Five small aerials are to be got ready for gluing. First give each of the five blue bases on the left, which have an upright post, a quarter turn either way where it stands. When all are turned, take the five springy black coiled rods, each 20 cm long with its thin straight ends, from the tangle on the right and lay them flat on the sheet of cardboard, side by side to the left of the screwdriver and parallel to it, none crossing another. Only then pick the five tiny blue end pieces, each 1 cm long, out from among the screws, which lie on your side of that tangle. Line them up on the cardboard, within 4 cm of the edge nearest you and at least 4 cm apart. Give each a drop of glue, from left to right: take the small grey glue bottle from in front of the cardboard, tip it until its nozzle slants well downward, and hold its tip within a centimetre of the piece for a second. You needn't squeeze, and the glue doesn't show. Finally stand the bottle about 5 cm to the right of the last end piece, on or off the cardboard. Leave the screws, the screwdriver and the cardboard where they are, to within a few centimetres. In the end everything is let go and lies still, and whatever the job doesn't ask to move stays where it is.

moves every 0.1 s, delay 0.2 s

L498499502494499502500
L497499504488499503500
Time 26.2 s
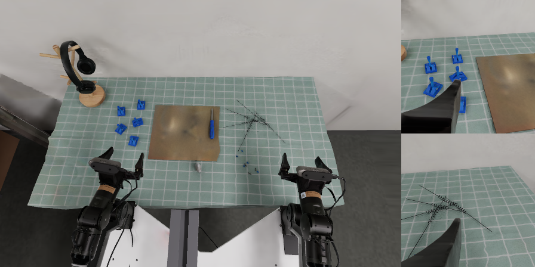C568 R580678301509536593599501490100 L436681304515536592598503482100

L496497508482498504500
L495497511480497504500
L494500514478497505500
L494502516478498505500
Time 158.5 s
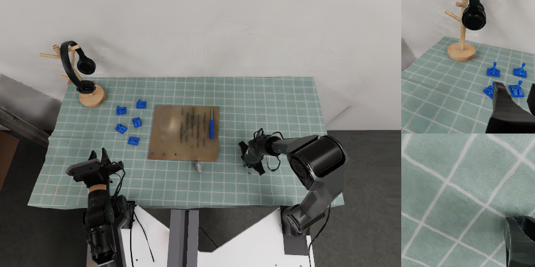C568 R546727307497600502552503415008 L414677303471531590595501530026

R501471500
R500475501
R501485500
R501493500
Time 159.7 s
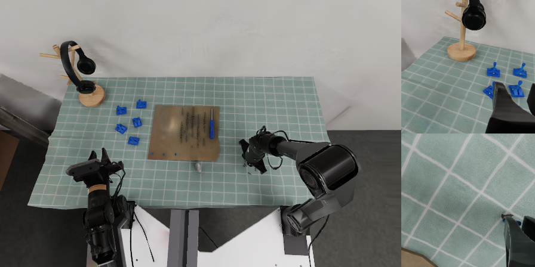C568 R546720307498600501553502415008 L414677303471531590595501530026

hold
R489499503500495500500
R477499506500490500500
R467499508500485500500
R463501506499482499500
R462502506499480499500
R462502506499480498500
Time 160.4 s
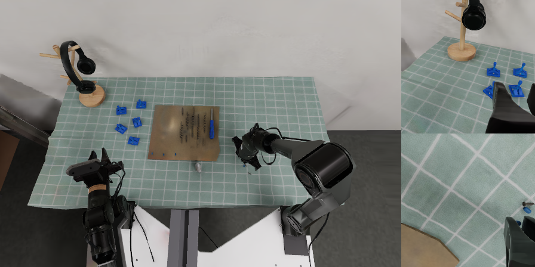C568 R536718311496600502562504422008 L414677303471531590595501530026

R462502506499480498500
R462502506499480498500
R463502506499481498500
R463502506499481498500
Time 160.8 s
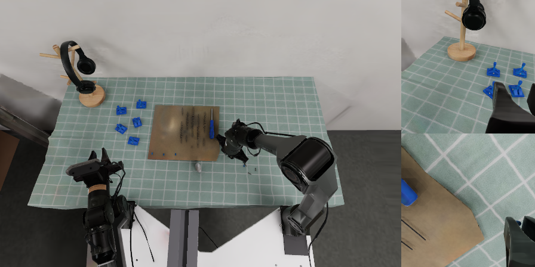C568 R521718316497600501579504439008 L414677303471531590595501530026

R462502505499482499500
R462503504499482499500
R462503502499482498500
R461503500499481498500
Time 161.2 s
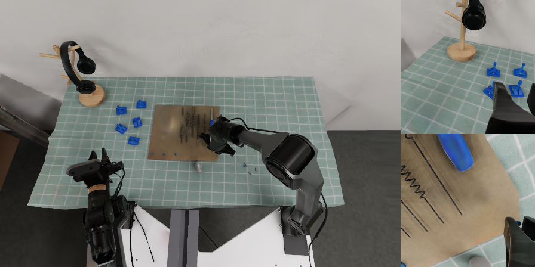C568 R509717319496600501588504453008 L414677303471531590595501530026

R462503497499479498500
R462504494499477498500
R463506489499477498500
R464508485500478498500
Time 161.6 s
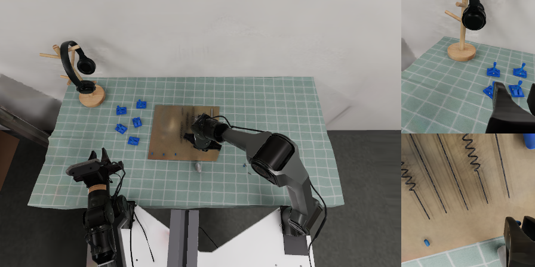C568 R495717320497600500596503473008 L414677303471531590595501530026

R471514486500483499500
R476520488500487499500
R487522493499492499500
R494521497499495499500
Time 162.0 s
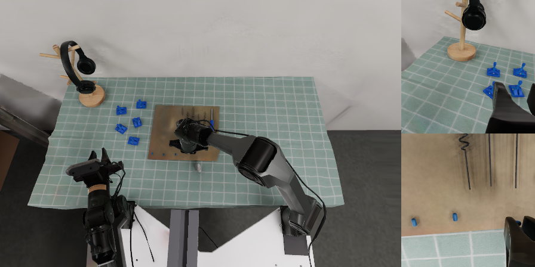C568 R484720316497600499600503492008 L414677303471531590595501530026

R498517499
R498514500
R497510500
R497508500
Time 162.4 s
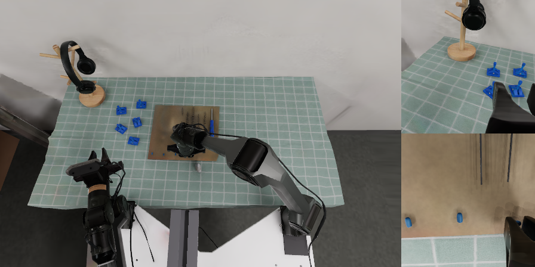C568 R483724315500600498600500495008 L414677303471531590595501530026

R498506500501499501514
R498506500500499501514
R498501499500499501508
R499496499
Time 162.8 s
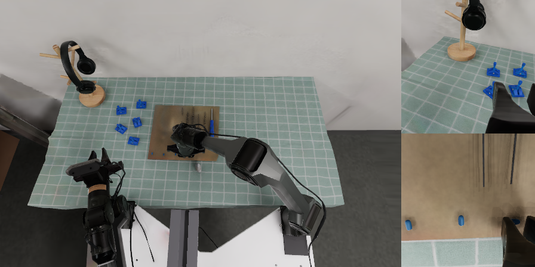C568 R483725315499600498600501496020 L414677303471531590595501530026

R506487500
R512478502500501500500
R523478507500505500500
R533483512500509500500
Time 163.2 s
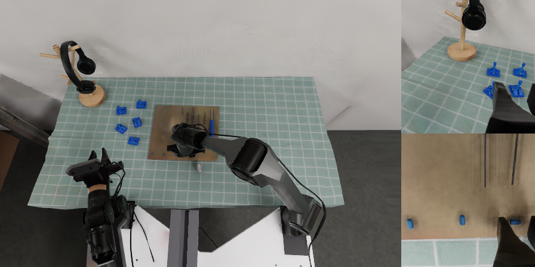C568 R483723315498600499600502496021 L414677303471531590595501530026

R540491511499513499500
R541496510499514500500
R539497505500514501500
R538497501500514502500
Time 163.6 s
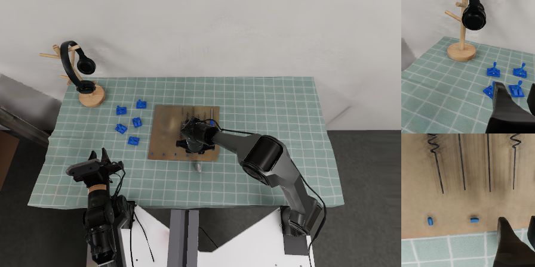C568 R496719317501600498599499487021 L414677303471531590595501530026

R537497496501513502500
R537497494501513502500
R536497491500512502500
R536497490500512502500
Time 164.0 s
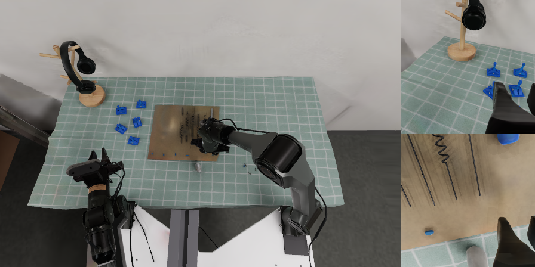C568 R511718315500600498596499473021 L414677303471531590595501530026

R536497489500512502500
R536497488501513501500
R536497488501513501500
R535498489501513501500
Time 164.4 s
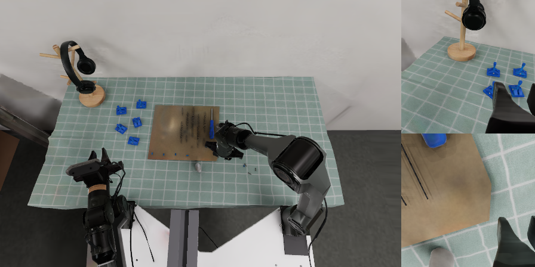C568 R522718311500600498593499463021 L414677303471531590595501530026

R524498493500509502500
R521499494500508502500
R519500494501507502500
R519501494501507501500
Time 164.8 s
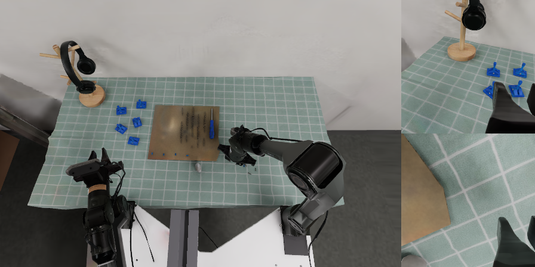C568 R532717307500600498589499454021 L414677303471531590595501530026

R516501495500506501500
R512502497500505501500
R510503497500504501500
R508503497501503501500
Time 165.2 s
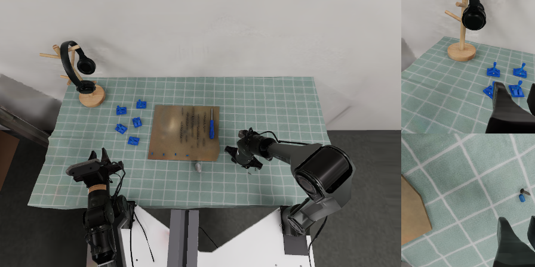C568 R538718305500600498586499449021 L414677303471531590595501530026

R508503498
R507503498
R508503498
R506503498
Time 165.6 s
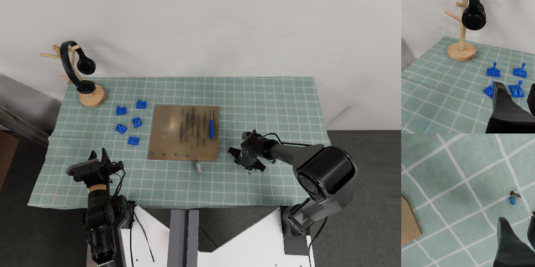C568 R540719303500600499585500448021 L414677303471531590595501530026

R504501499
hold
hold
hold
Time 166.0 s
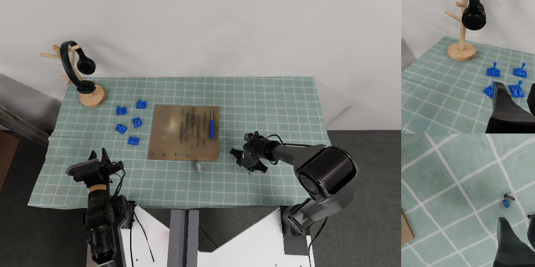C568 R542720303500600499585500448021 L414677303471531590595501530026

hold
hold
hold
hold
hold
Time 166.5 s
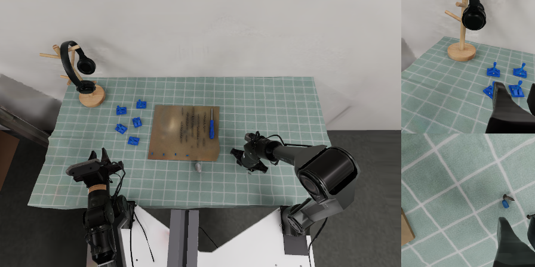C568 R542720303499600499585501447021 L414677303471531590595501530026

hold
R499509500
R499518499
R499521499
R500520498
R500515498
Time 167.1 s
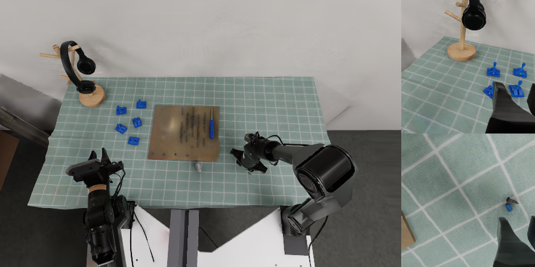C568 R542723303498600500585502447021 L414677303471531590595501530026

R500512497
R500509496
R501508496
R500506496
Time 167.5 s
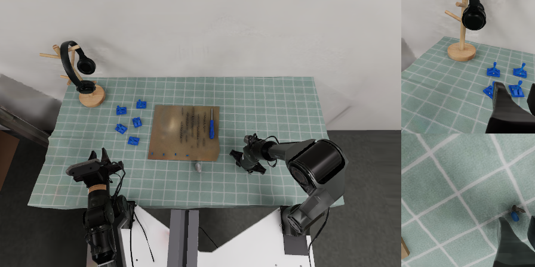C568 R542726304498600501584502446021 L414677303471531590595501530026

R499503497
R499502497499499499484
R500503497498499499484
R500503497498499499495
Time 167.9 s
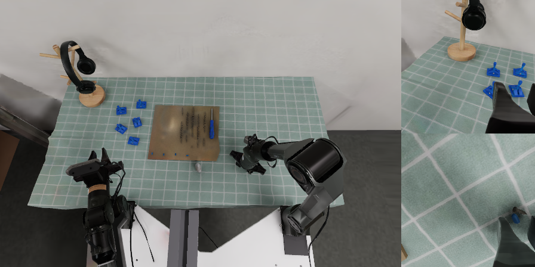C568 R542727303498600501584502446009 L414677303471531590595501530026

R499503497
R499502498
R499502498
R500498499
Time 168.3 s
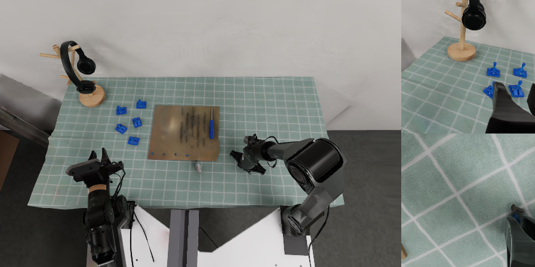C568 R542727303498600500585502447006 L414677303471531590595501530026

R500494499
R500482499
R500471499
R500475500
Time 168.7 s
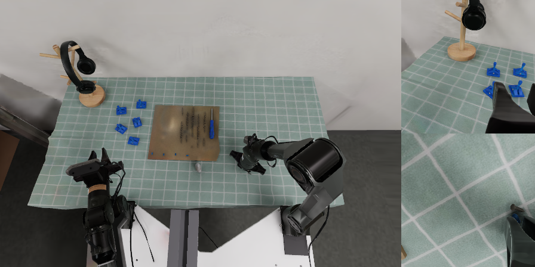C568 R542726303499600499585501447006 L414677303471531590595501530026

R500485500
R500493501
R500495501
R500495502
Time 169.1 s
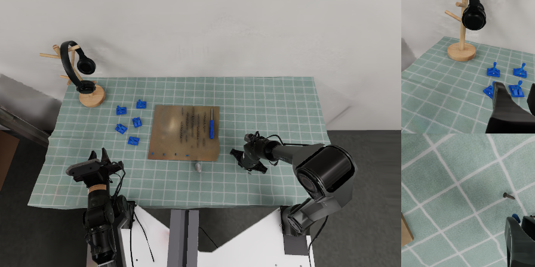C568 R542721303498600498585500447006 L414677303471531590595501530026

R500495501
R500496501
R500498501
hold
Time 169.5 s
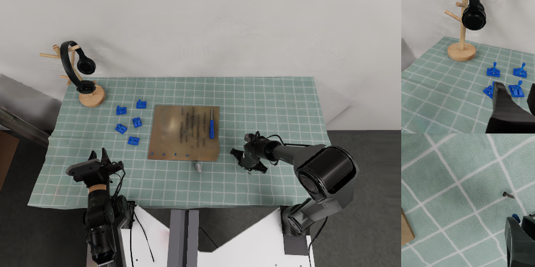C568 R541720303498600499585501447006 L414677303471531590595501530026

hold
hold
R489499504501493500500
R478498508501487500500
R469499512501481500500
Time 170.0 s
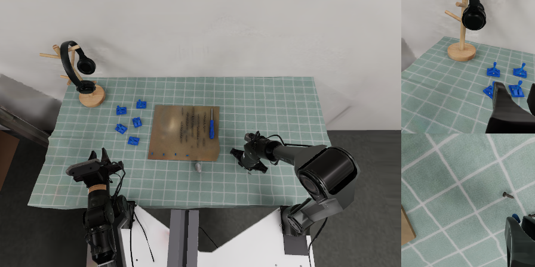C568 R541719304498600500585501448006 L414677303471531590595501530026

R467501512499477499500
R466502511499476498500
R466502511499475498500
R466502511499475498500
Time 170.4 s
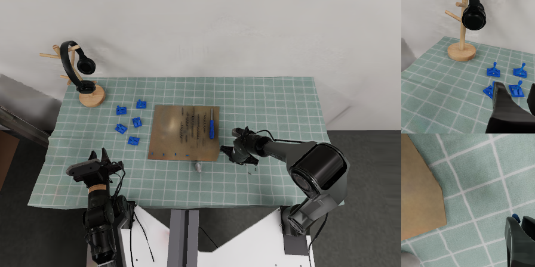C568 R529718309497600501595503468006 L414677303471531590595501530026

R466502511499475498500
R466502511499477498500
R466503511500479498500
R465503510500479499500
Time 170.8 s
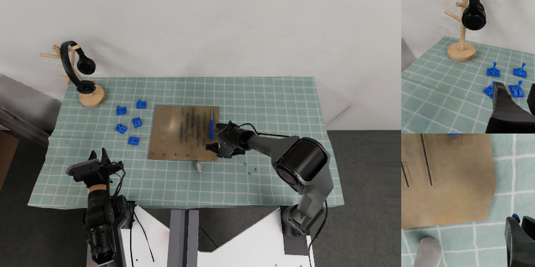C568 R516717314497600500600503494006 L414677303471531590595501530026

R465503509500479499500
R469503505499477498500
R472503501499476498500
R479505493499475498500
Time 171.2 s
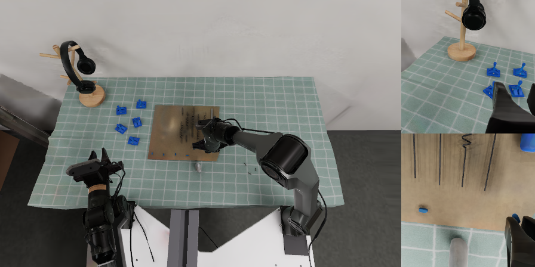C568 R504717319497600500599503517006 L414677303471531590595501530026

R485506487500475498500
R488514487500481498500
R490521489500487499500
R493523494500493500500
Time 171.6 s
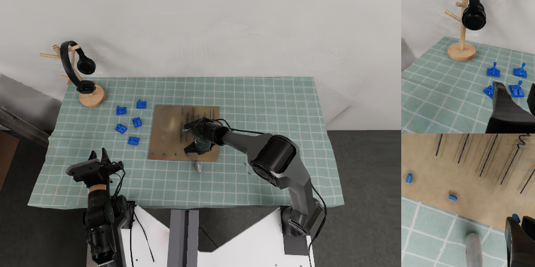C568 R497718316499600499591501541006 L414677303471531590595501530026

R496521498500496500500
R498517500
R500516500
R500512500
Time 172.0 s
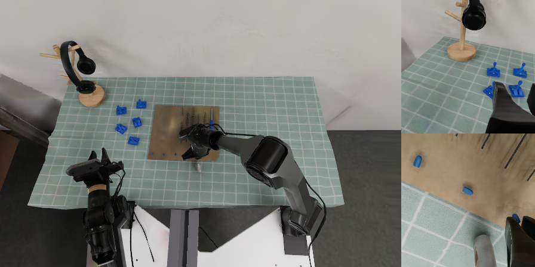C568 R496723314500600499589501546006 L414677303471531590595501530026

R500509500
R500507500500499500509
R501506500500499500509
R501502500500499500506
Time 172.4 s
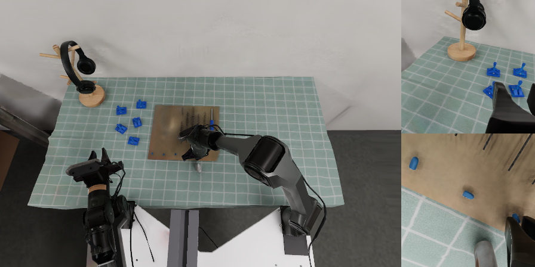C568 R495725314500600499589501546009 L414677303471531590595501530026

R501497500
R502491499
R502486499
R503482499
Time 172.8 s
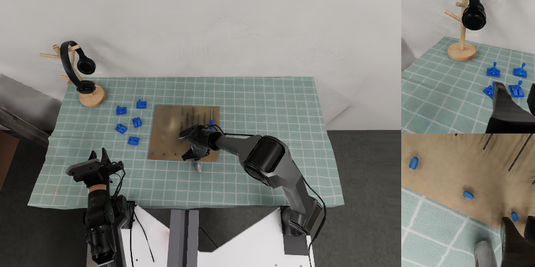C568 R495724314500600499589501546014 L414677303471531590595501530026

R504482499
R504486498497505502500
R505489498493510504500
R506491498489516506500
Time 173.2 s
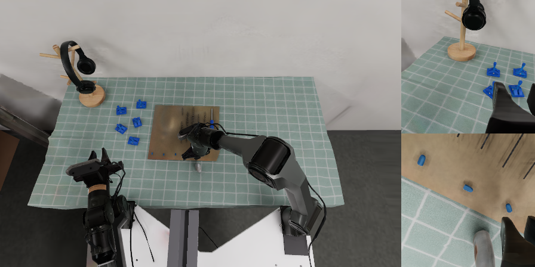C568 R496719314499600499589501546014 L414677303471531590595501530026

R506492496487520507500
R506492495486521508500
R505492495486521508500
R505492495486521507500
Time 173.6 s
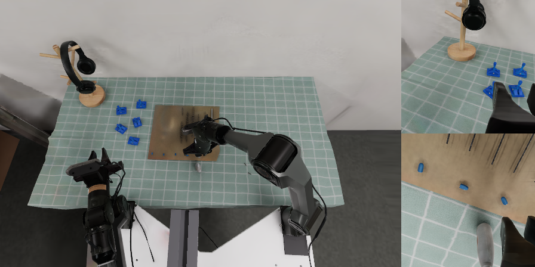C568 R497717313490599489595512527014 L414677303471531590595501530026

R505492495486520507500
R505492495485521507540
R505492495485521507540
R504492495485521507526
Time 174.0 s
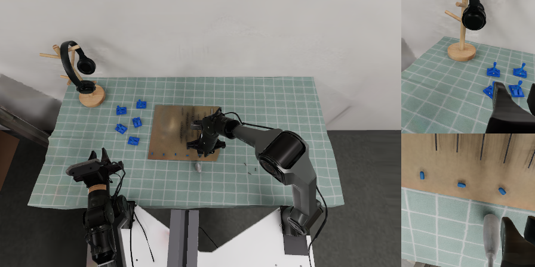C568 R499715312479595479597522502029 L414677303471531590595501530026

R504492495485521507507
R504492495485521507500
R504492495485521507500
R503491495485521507500
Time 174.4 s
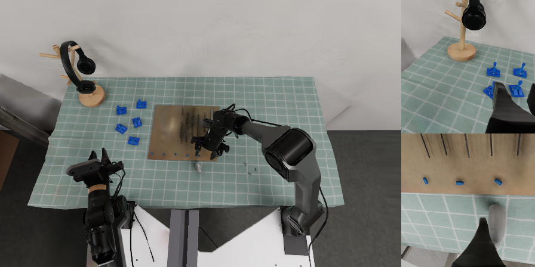C568 R500713311466590471593528477055 L414677303471531590595501530026

R503491495485521507500
R503492495485522507500
R504492496484522507500
R504492496484521506500
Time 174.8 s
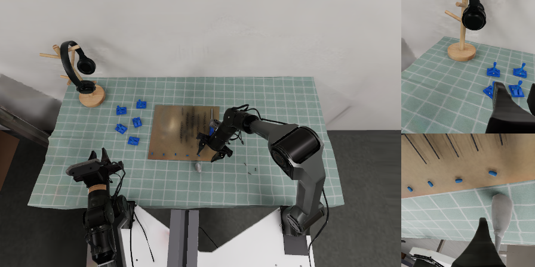C568 R501711309453582468583529452055 L414677303471531590595501530026

R504492496484521506500
R503492495484521506500
R503493495484521506500
R503493495484521506500
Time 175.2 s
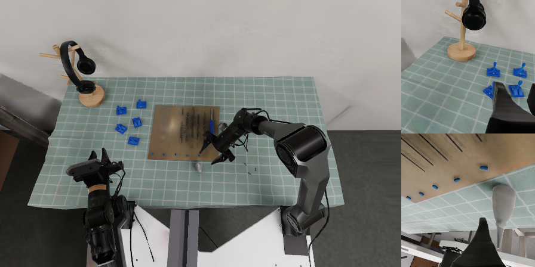C568 R503710308441574468568524430055 L414677303471531590595501530026

R502494495484521506500
R500495495483521506500
R498497495483521505500
R495499496485518505500
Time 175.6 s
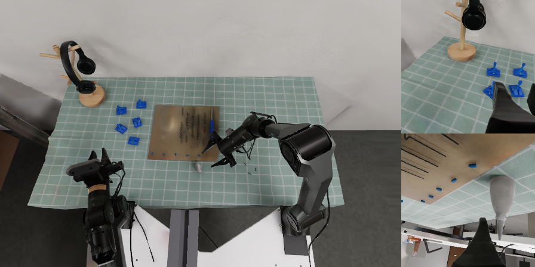C568 R504710305430565471549514414055 L414677303471531590595501530026

R494501497487515504500
R494503497488512503500
R497503498492507502500
R498502498494504502500
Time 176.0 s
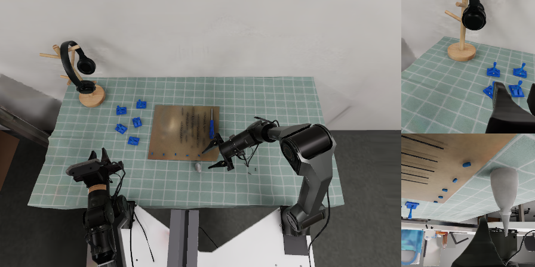C568 R502710304423559476533505406055 L414677303471531590595501530026

R499500497496502501500
R500500497497502501500
R500500498497502501500
R500500498497502501500
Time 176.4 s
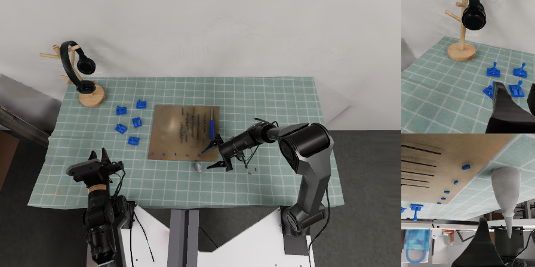C568 R502710304422558476531503405055 L414677303471531590595501530026

hold
hold
hold
hold
